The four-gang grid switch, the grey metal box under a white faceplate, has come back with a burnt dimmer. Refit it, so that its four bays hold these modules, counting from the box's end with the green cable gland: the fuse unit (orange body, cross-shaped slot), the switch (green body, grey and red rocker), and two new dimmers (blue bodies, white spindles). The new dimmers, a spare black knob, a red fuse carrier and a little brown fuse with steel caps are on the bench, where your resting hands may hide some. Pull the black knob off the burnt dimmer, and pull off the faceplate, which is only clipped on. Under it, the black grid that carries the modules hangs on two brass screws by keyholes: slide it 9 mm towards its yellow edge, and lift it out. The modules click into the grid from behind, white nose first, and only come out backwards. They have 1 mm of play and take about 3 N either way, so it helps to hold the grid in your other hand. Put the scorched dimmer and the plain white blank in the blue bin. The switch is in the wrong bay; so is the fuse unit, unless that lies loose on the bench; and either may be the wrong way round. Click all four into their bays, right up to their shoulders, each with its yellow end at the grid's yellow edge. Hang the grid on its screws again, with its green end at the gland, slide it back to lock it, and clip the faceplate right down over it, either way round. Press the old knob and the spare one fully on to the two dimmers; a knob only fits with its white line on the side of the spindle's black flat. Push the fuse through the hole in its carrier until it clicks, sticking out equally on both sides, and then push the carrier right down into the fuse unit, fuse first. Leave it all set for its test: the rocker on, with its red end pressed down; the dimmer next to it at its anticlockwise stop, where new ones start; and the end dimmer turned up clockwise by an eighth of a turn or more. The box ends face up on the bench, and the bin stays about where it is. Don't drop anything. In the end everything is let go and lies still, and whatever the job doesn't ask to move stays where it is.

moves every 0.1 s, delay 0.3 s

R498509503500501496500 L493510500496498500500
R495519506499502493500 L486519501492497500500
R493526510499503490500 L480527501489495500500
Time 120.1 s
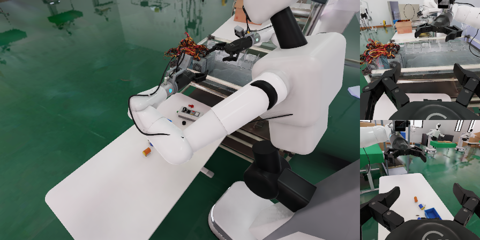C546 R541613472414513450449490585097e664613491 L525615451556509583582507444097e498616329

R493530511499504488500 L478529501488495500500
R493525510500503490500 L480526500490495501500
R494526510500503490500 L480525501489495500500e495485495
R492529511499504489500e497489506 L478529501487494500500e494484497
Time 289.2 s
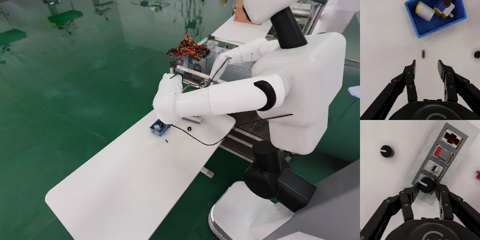C546 R530735491472596496490501599029e607612490 L477717438487597522582498558042e490605364

R500505499
R501505498
R500500500
hold
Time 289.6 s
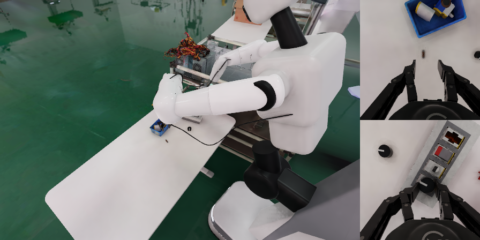C546 R529737492472596496490501599029e607613489 L477717438487597522582498558042e490605364

hold
hold
hold
R500499500500508500508
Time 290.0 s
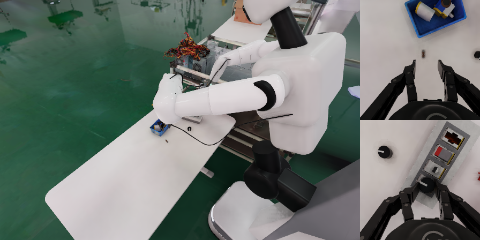C546 R529737492472596496490501599029e607613489 L477717438487597523582498558042e490605364

R500499499499515500500
R500499500499516500500
R499499501499517500500
R499499501499516501500
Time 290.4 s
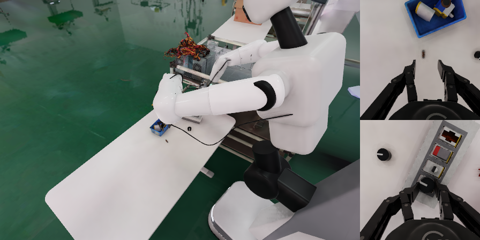C546 R529737491472596498499502600029e607613490 L477717438487597523582498558042e490605364

R499499500499516501500
R500499501499517500500
R500499500500517500500
R498499499500516501500
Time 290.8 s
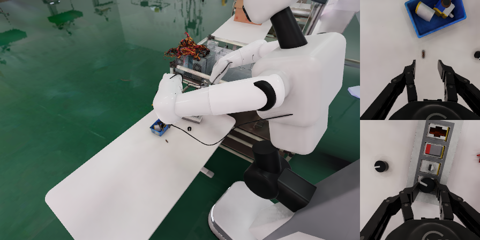C546 R529737492472596503525504597029e607613490 L477717438487597523582498558042e490605364

R498499499499516501500
R499498499499517501500
R499498499499517501500
R498499499499516501500
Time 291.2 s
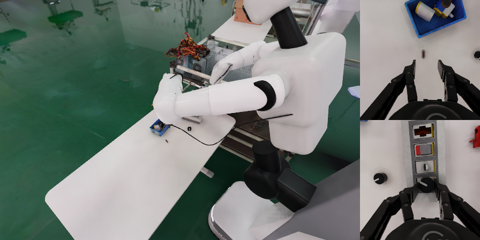C546 R530737492474596509550506587029e606614488 L477717438487597523582498558042e490605364

R498499499499517501500
R497498499499517501500
R497498499499517501500
R498498499499517501500e495514487
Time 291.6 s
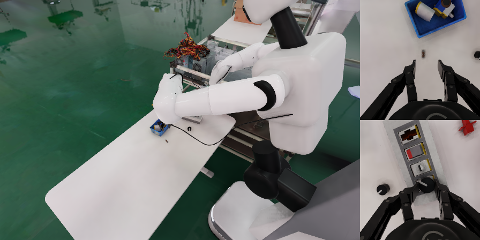C546 R530737493476596514571508570029e604616486 L477717438487597523582498558042e490605364

R497498499499517501500e495517485
R498499499499511501500
R498499499
R498499500
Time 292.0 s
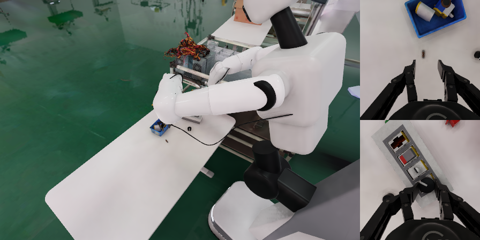C546 R530737493479596518586509550029e602620482 L477717438487597523582498558042e490605364

R498499500
R498499500
R498499500
R498499500
hold
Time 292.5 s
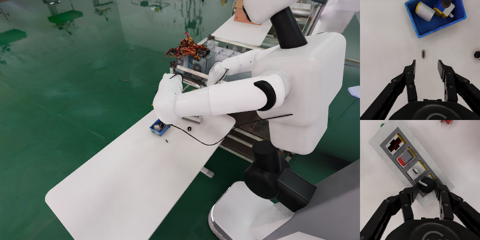C546 R530737493480596519589510544029e601622480 L477717438487597523582498558042e490605364

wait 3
R499500500
R499502500
R499502500
Re502506497
R500501500500500500514e502506497
R502502499500500500510
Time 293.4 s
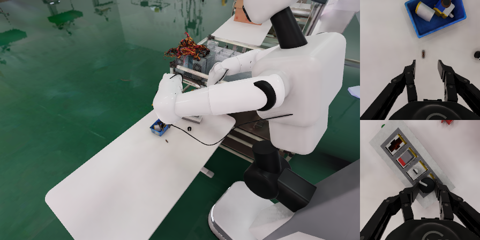C546 R530737493480596519589510544029e601622480 L477717438487597523582498558042e490605364

R503502499500500499506
R504503500
R503501501
hold
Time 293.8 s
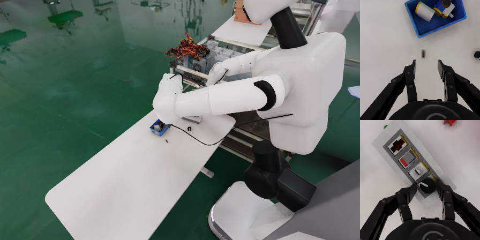C546 R529737493479596519589511545039e601623479 L477717438487597523582498558042e490605364

hold
R502501501
hold
hold
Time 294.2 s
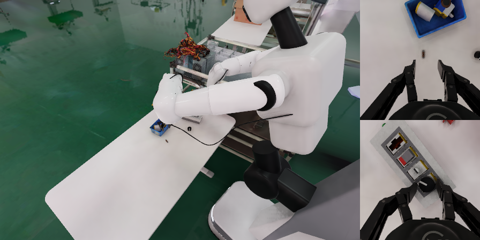C546 R529737492480596519589510545039e601623479 L477717438487597523582498558042e490605364

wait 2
R500489500
R500478500
R494475497501493501500
R492480492501487502500e507500505
R492486487501484501500e508503503
R493490485502483501500
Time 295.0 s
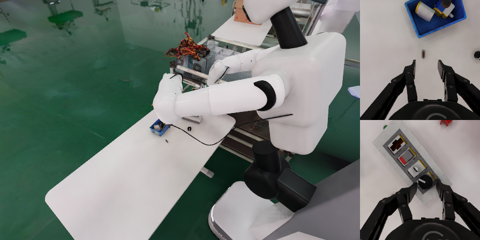C546 R530732492480596519588510546039e601622481 L477717438487597523582498558042e490605364

R491493482502481502500
R491497483502481502500
R492502484502481502500
R492505482502481502500
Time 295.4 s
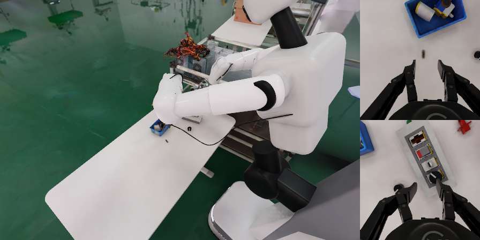C546 R526727486473595515572509569039e604621483 L477717438487597523582498558042e490605364

R494509482502481502500
R493510481502481502500
R494513482502481502500
R494514482503481503500
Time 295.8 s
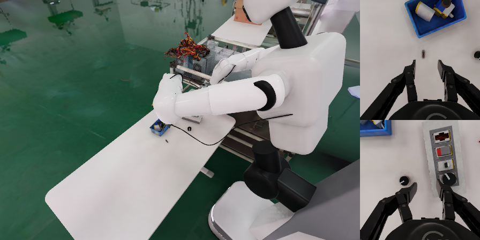C546 R523728479467594510549508587039e607622484 L477717438487597523582498558042e490605364

R495515484503482503500
R495514486502484503500
R496509491501490502500
R498508493501491502500
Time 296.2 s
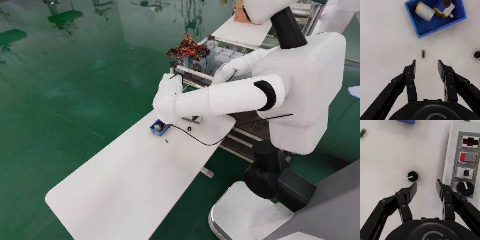C546 R520733473462593505526505597039e609623484 L477717438487597523582498558042e490605364

R496507492502490502500
R498507493501492501500
R496505493501492502500
R496502495500495502500
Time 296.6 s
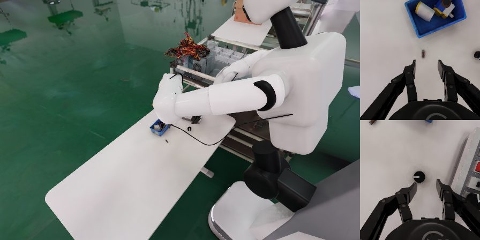C546 R519737469459591501508502600039e611625484 L477717438487597523582498558042e490605364

R498503495501495501500
R497504496502492502500
R495505493502490503500
R498503496500495501500
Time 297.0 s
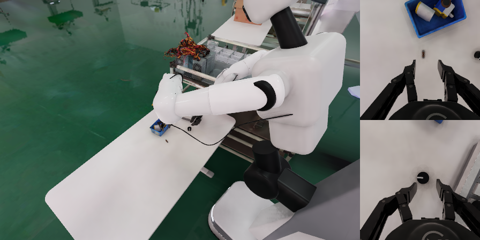C546 R518739467457590499497500600039e612625484 L477717438487597523582498558042e490605364

R500501498
R498498500
R498499499
R498499498
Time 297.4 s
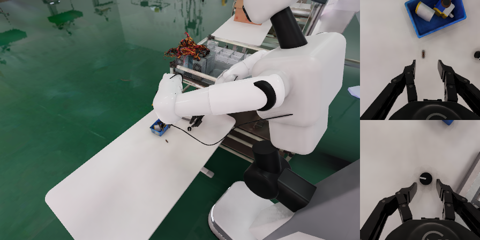C546 R518741466456590496489499599039e612625484 L477717438487597523582498558042e490605364

R498499498
R498499498
R498499499
hold
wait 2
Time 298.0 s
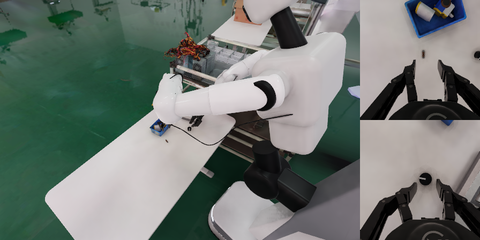C546 R517741466456590496489499599039e612625484 L477717438487597523582498558042e490605364

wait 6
R499508500
R497514500
R498516497
R499510496500500501500
R499508497
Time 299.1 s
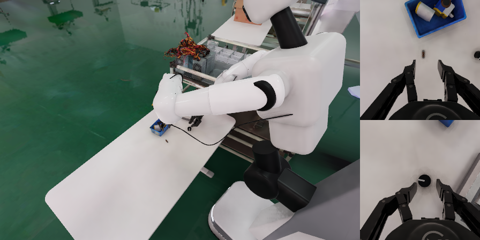C546 R516742466456590496489499599039e611625483 L477717438487597523582498558042e490605364

R500509499
R500509500
R500508498
R499508498
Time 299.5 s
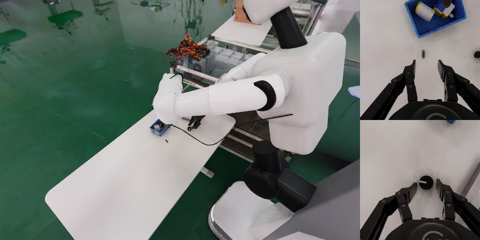C546 R516747466455589497489498599039e610628481 L477717438487597523582498558042e490605364

R499508498
R500506497
R501503498499500500474
R501501499499500500474
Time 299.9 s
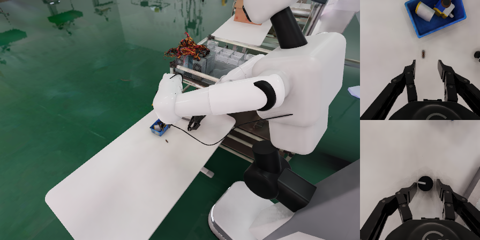C546 R515750466455589496489498599039e609629479 L477717438487597523582498558042e490605364

R501501500500501500484
R501501501500500500485
R502501499500500499485
R501501501500501499485
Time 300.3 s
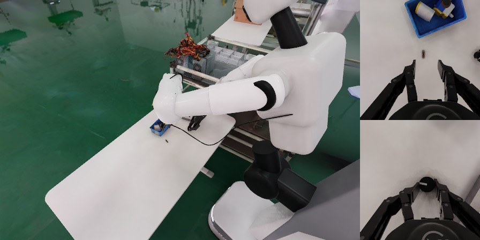C546 R515750465455589496489499599029e609630479 L477717438487597523582498558042e490605364

hold
hold
hold
hold
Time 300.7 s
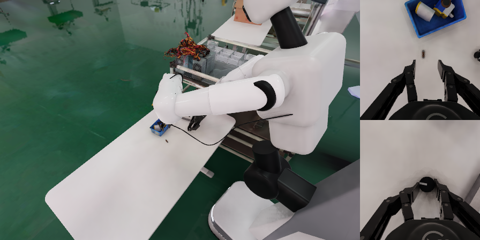C546 R515751465455589496489499599029e609629479 L477717438487597523582498558042e490605364

R501491501
R501482501
R499475504500501501490
R499473507500503501490
R503467519501506500490
R504461530501509500490
